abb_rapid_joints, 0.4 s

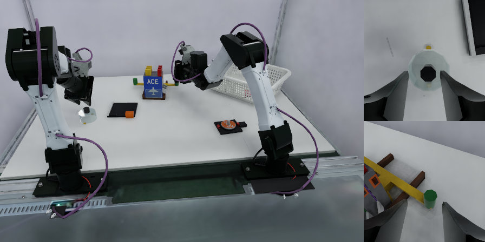R joints 25 126 71 47 2 0, 551 -60 93, 91 38 -14, 39 -92 0, 47. L joints 9 85 48 -8 15 18, 374 333 81, 70 -15 -70, -24 -97 -3, 45. Camera -575 52 607, 82 -9 -56, -11 -99 0
T_ROB_R: MoveAbsJ [25.3,125.9,71.4,47.4,2.4,-0.1], vmax, fine, tool0;
T_ROB_R: g_MoveTo 47.4;
T_ROB_L: MoveAbsJ [8.7,84.7,47.8,-8.3,14.8,17.6], vmax, fine, tool0;
T_ROB_L: g_MoveTo 45.4;

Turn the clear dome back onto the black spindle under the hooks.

T_ROB_R: g_MoveTo 48.0;
T_ROB_L: MoveAbsJ [9.7,85.2,47.8,-9.3,17.6,18.4], vmax, fine, tool0;
T_ROB_L: g_MoveTo 46.1;
